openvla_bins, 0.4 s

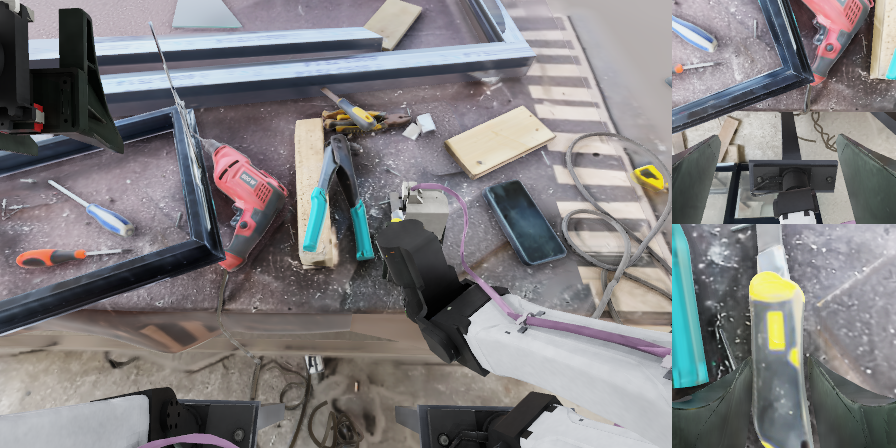R 121 48 590, 4 -44 90, 100 1 -4, 39. L -267 -85 333, 3 0 100, 100 -2 -3, 87. Camera 570, -1 -46 -89

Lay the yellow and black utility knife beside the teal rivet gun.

127 128 128 127 128 128 101 128 128 128 128 128 128 255
